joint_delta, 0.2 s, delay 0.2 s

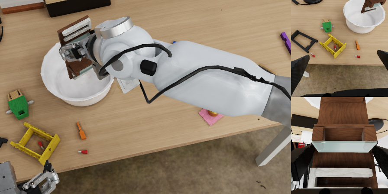R joints 50 82 -76 67 -38 32 -37, 730 116 282, 68 31 -67, -38 92 5, 82. L joints 12 -10 -13 -138 -161 34 -87, 429 269 308, 73 -1 -68, 5 -100 6, 101. Camera 181 80 1010, 44 -11 -89, -24 -97 0

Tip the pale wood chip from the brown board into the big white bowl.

R492518486471462509531460
